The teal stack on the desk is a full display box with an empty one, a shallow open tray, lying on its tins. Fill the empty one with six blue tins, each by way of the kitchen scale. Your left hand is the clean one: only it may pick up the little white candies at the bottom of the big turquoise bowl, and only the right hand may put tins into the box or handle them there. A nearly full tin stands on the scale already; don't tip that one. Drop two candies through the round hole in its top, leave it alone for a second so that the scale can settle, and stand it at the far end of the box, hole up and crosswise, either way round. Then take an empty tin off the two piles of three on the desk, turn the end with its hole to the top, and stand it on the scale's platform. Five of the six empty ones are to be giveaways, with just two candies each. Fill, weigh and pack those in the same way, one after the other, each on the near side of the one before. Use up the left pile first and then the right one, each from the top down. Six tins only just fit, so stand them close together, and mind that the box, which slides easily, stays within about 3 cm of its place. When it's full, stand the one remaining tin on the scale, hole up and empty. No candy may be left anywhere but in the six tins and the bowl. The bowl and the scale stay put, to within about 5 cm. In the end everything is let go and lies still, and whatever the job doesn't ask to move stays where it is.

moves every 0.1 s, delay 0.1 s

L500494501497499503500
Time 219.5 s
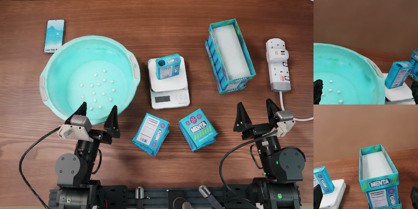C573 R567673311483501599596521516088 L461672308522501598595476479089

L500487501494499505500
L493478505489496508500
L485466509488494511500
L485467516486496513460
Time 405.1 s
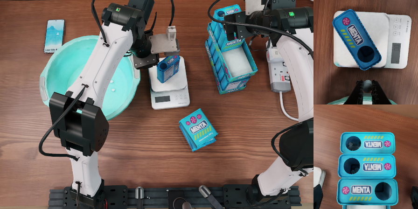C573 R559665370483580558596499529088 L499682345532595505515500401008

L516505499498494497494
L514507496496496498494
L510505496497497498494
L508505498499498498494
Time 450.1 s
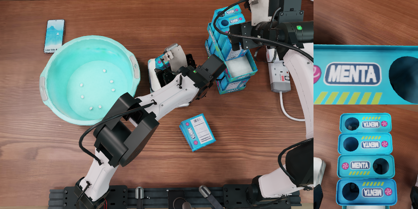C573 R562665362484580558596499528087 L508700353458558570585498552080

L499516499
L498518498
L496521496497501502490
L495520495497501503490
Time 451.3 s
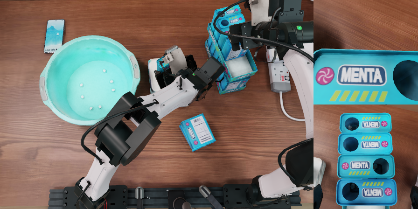C573 R562665362484580558596499528087 L509704353459557571585498552088

L495475500500501494500
L495456499503501492500
L496437499507501489500
L496426503508500486500
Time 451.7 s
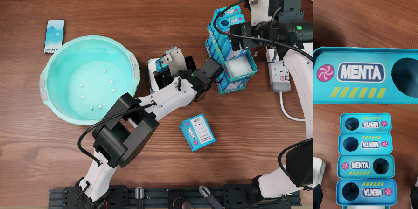C573 R562665362484580558596499528087 L508698352462559571586495550088

L494427504505500485500
L483451500498500488460
L474469496494501489460
L466482490491502491460
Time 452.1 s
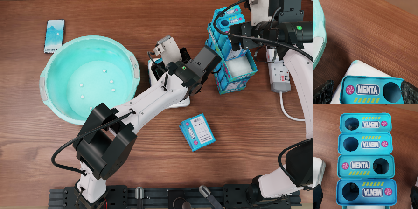C573 R562665362484580558596499528087 L503685351466563570585489551049

L475489490492502493474
L474493489491503493485
L471496488491503492500
L462495486490503491500
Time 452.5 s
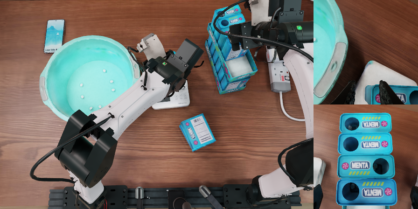C573 R562665362484580558596499528087 L493686347469572562585492551023

L460494486490504491500
L462496486490505491500
L464500485490505491500
L465502485490505492500
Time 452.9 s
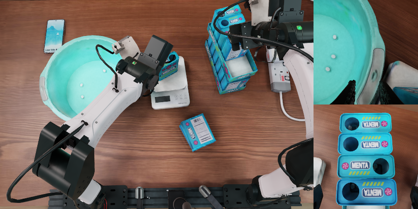C573 R562665362484580558596499528087 L478687343474580554585492552023

L466503485490505492500
L467503486490506491500
L467504486490506491500
L467504487491506491500
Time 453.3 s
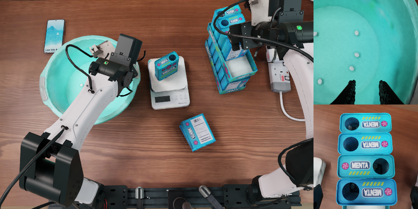C573 R562665362484580558596499528087 L464691339479588542585495553023

L469504487492506491500
L471508487491506491500
L472511487490506491500
L472514488490506492500
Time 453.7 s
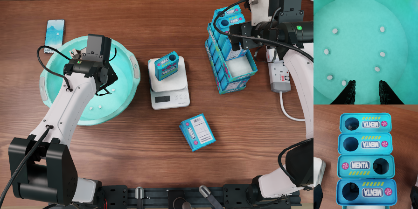C573 R562665362484580558596499528087 L451696335485594531585496552023

L481512492492506493500
L479513495492506494500
L474511498493505493500
L467508501494504494500
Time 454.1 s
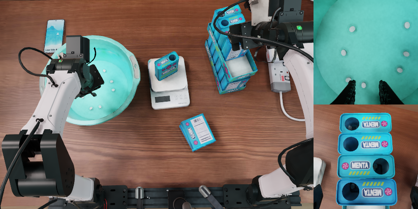C573 R562665362484580558596499528087 L441702331490597520587498550023

L479500506498504495500
L488500510499504495500
L493503510498504495500
L491507508496502496500
